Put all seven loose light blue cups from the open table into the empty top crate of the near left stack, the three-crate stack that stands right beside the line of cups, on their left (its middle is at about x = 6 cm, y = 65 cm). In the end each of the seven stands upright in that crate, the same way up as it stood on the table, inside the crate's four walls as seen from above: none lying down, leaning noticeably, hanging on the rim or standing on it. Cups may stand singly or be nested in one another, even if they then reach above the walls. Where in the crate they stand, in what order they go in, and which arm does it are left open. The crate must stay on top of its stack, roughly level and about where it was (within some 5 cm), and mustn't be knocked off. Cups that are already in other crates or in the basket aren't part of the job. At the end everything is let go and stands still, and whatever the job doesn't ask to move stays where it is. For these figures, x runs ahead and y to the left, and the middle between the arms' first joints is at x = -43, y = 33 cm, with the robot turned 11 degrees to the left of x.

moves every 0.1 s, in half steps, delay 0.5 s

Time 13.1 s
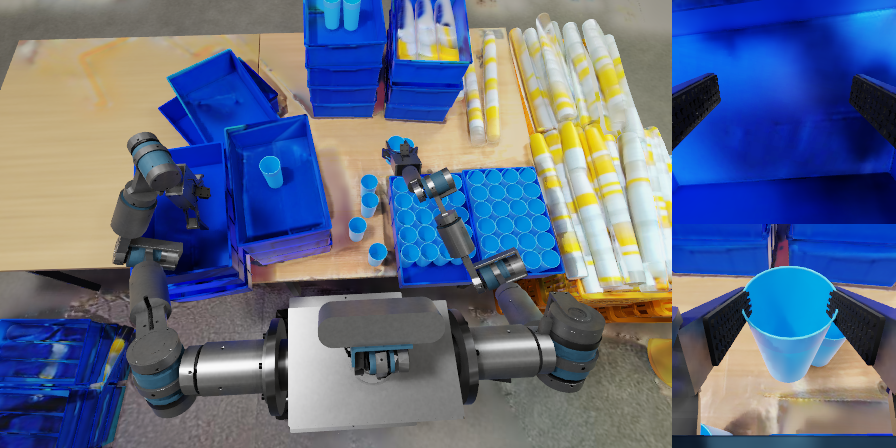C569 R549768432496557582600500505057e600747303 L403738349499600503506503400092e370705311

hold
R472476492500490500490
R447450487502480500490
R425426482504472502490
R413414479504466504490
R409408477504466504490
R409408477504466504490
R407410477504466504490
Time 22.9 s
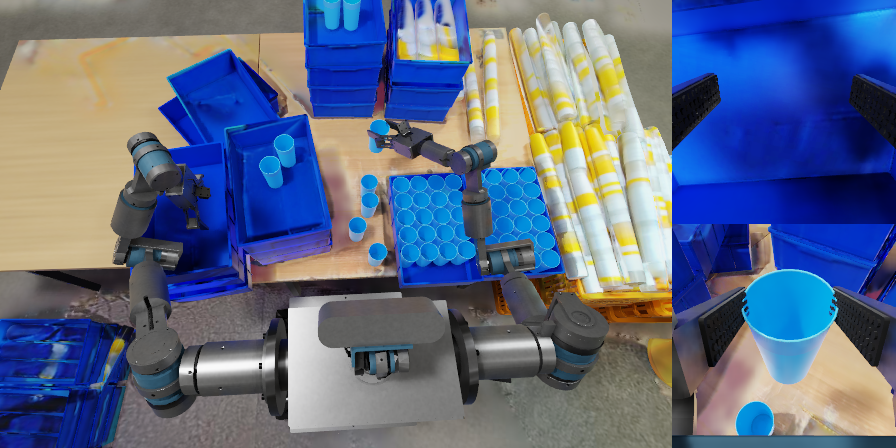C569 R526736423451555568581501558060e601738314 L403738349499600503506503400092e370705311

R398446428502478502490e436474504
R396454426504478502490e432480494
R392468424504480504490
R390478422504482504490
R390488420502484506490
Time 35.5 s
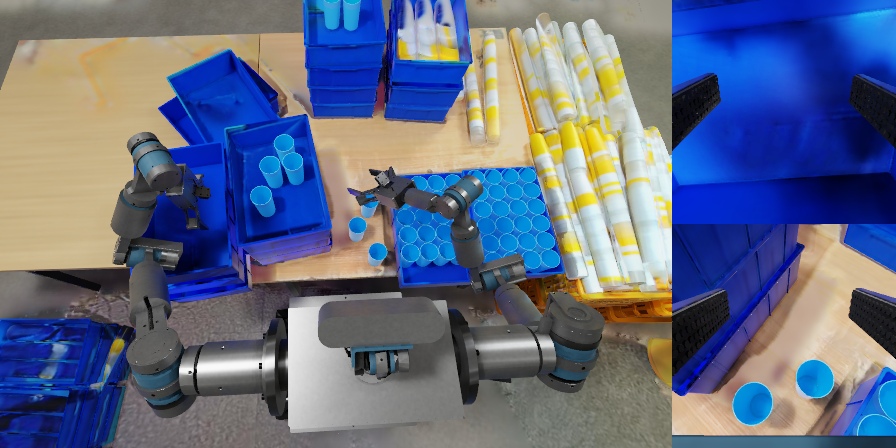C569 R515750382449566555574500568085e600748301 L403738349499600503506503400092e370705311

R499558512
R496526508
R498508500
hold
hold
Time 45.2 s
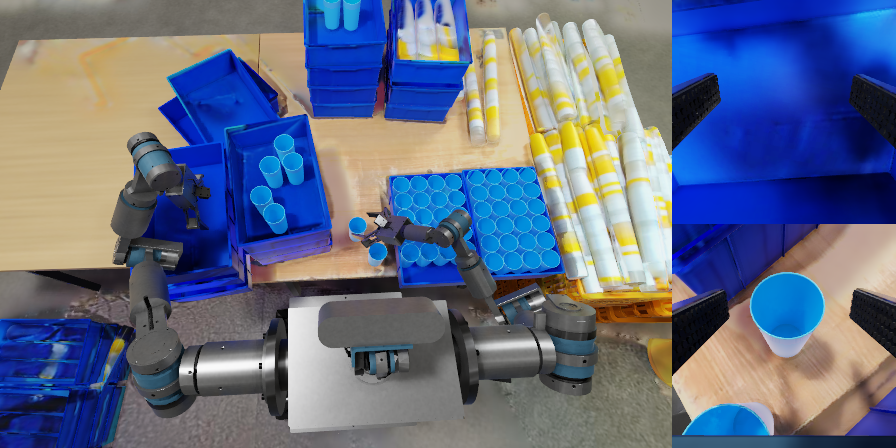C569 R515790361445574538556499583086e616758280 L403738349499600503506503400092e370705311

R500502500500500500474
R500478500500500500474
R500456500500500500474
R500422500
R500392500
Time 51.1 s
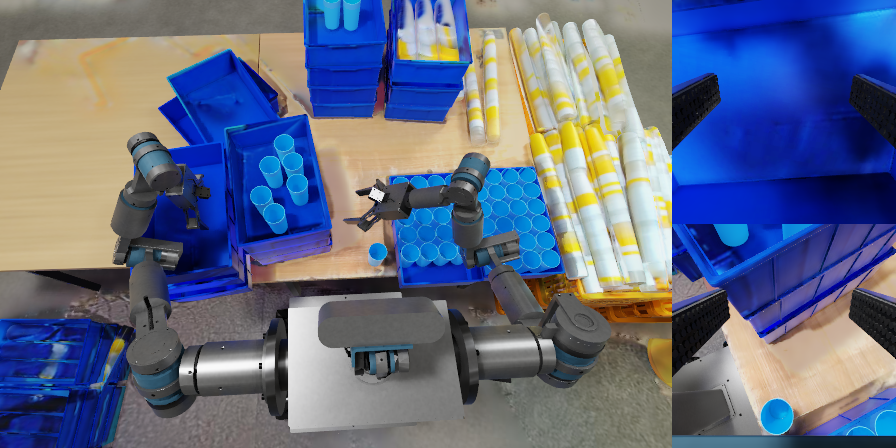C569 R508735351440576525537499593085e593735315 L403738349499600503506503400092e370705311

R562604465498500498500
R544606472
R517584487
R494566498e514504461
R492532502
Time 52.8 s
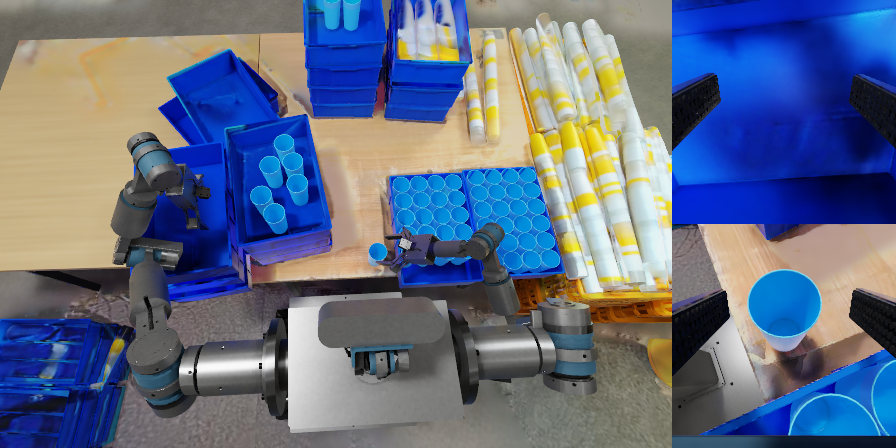C569 R533788337442578522535499594086e627758266 L403738349499600503506503400092e370705311

R500478498500500500474
R500456500500500500474
R500420502
R500392502
R498392502
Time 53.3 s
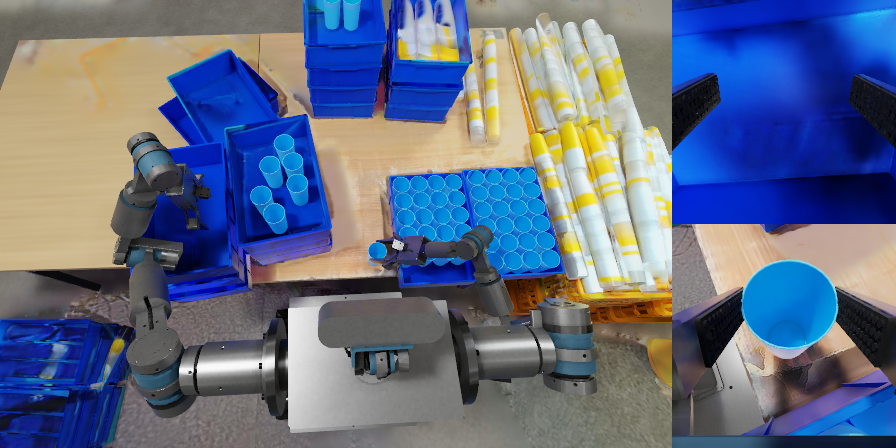C569 R529796338442579522535500594062e624759265 L403738349499600503506503400092e370705311

R498400502
R500444502
R498484502
hold
hold
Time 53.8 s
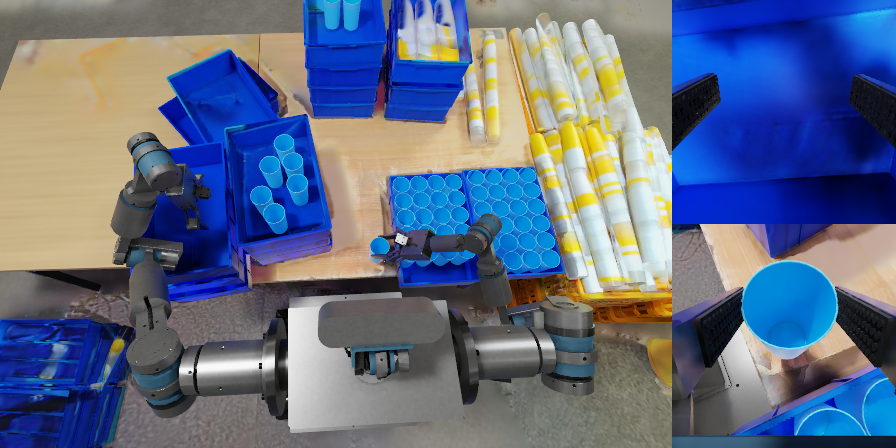C569 R529778337443579521535501594062e621758275 L403738349499600503506503400092e370705311

R500470500
R498442502
R487406511504502504490
R479382515504504506490
R467376524506506508490
R458376532507508510490
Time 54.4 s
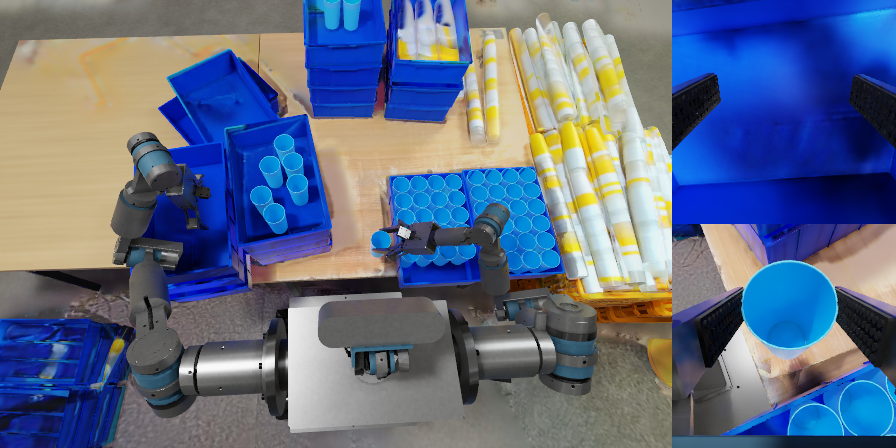C569 R529767338442579521535500594062e615755286 L403738349499600503506503400092e370705311

R454378536507510512490
R452378535507510514490
R446382535507508512490
R440386535507508512490
R414412525507496512490
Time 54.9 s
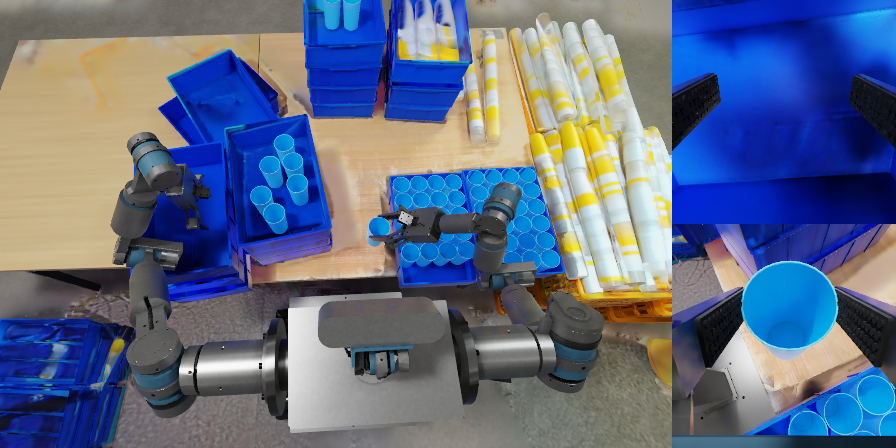C569 R524741342440575526539500592062e602744306 L403738349499600503506503400092e370705311

R391438516505484510490
R386474504504476508490
R388496498504472506490
R400530497498478500490
R410550497496484496490
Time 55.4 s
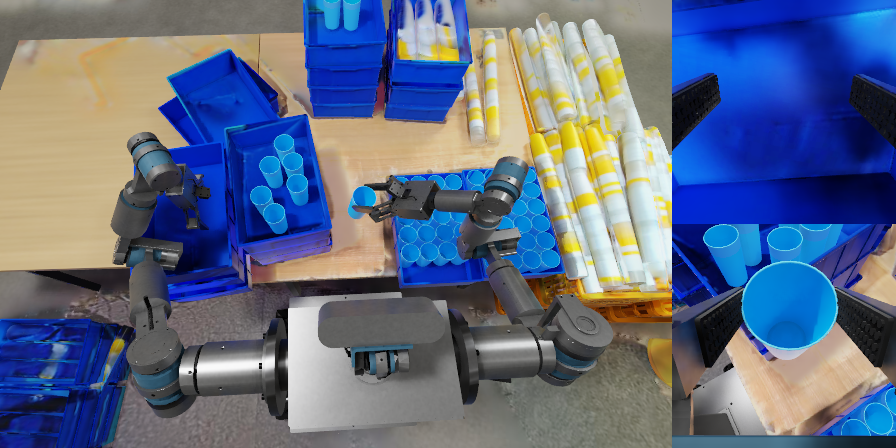C569 R509710351433566535546500589062e586727321 L403738349499600503506503400092e370705311

R440582501495494486490
R466604502493504478490
R476608503493508478490
R480604503493510478490
R486580503495508484490
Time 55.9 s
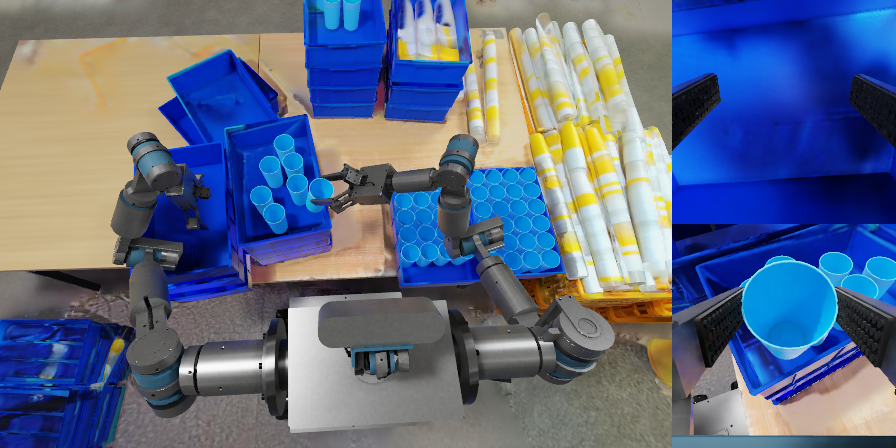C569 R481709353425562522527500596062e576723321 L403738349499600503506503400092e370705311

R490556501499504488490
R496534500498502494490e504502500
R498516500e510504503
R500508500500500500517
R500504500502500500517
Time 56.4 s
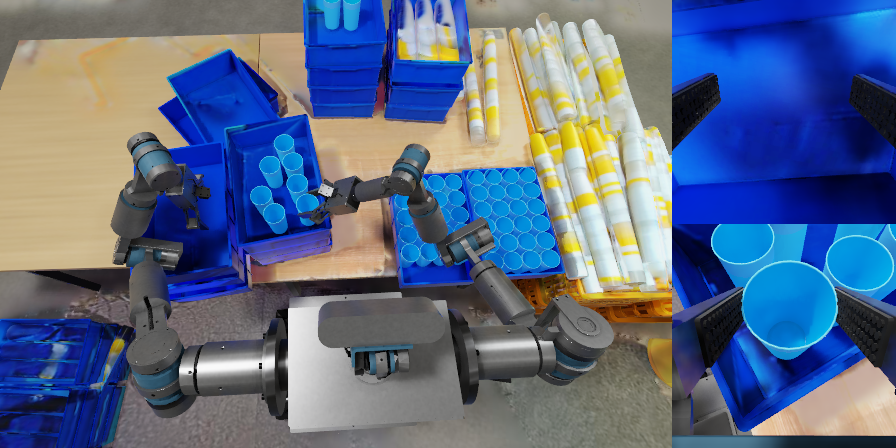C569 R473735354438576520531500595062e572726317 L403738349499600503506503400092e370705311

R500502500500500500515
R500502500500500500505
hold
hold
hold
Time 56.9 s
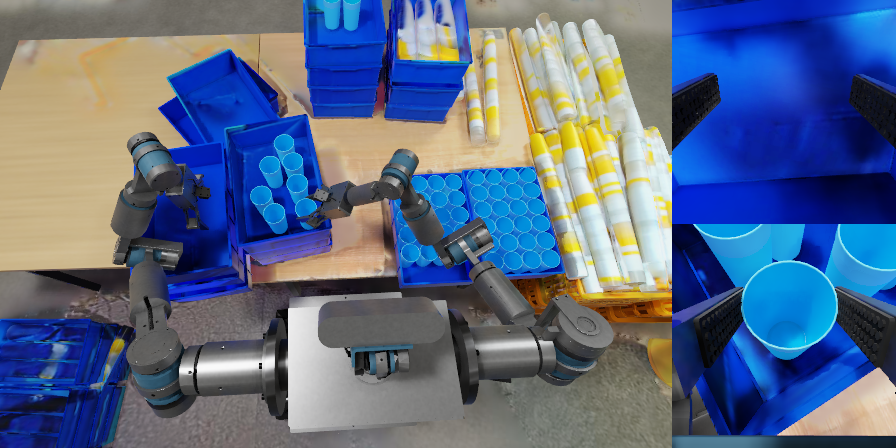C569 R472741354442579520533500595068e572727316 L403738349499600503506503400092e370705311

R512468495
R527436491
R546414499
R562408505
R555430511
R541454510
R522480505
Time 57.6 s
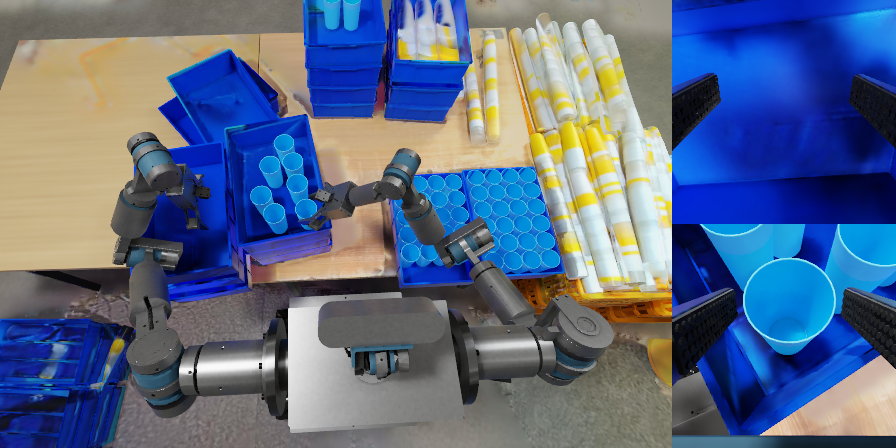C569 R474738353442579520533500594076e572726317 L403738349499600503506503400092e370705311

R506494502
hold
hold
hold
hold
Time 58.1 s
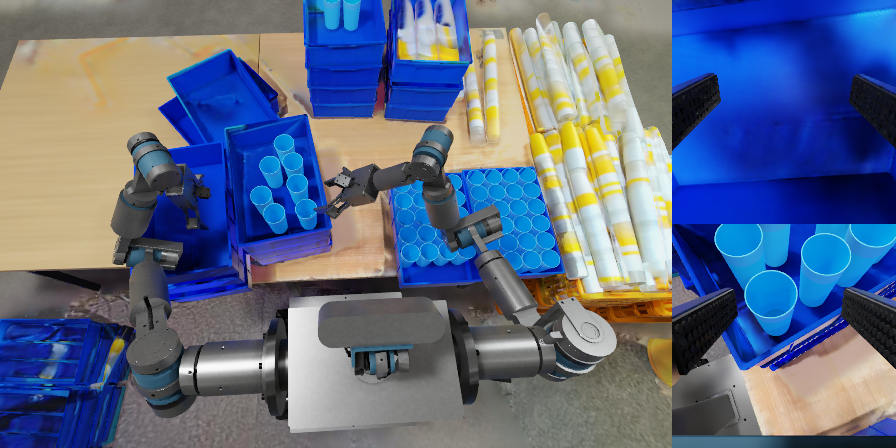C569 R486721354442579520533500594076e574717324 L403738349499600503506503400092e370705311

hold
hold
hold
hold
hold
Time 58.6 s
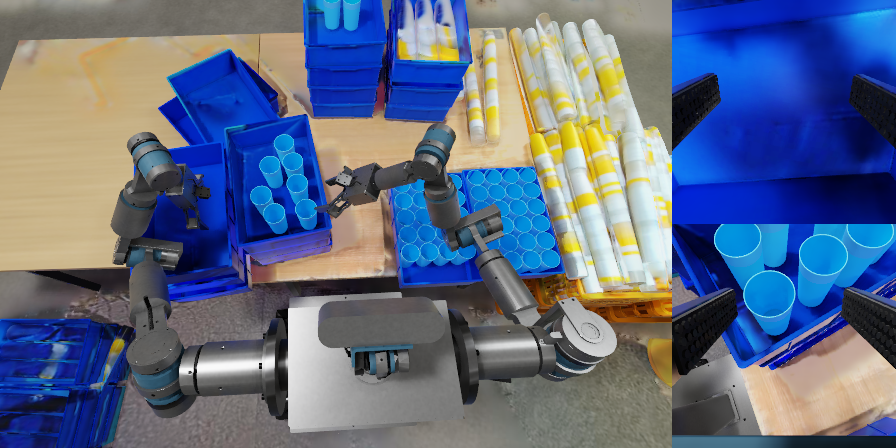C569 R486720354442578520533500594076e574716324 L403738349499600503506503400092e370705311

hold
hold
hold
hold
hold
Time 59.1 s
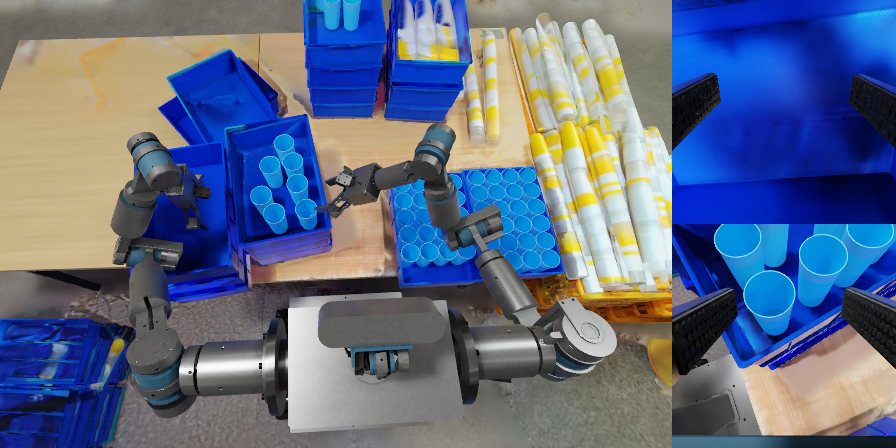C569 R486720354442578520533500594076e574716324 L403738349499600503506503400092e370705311

done
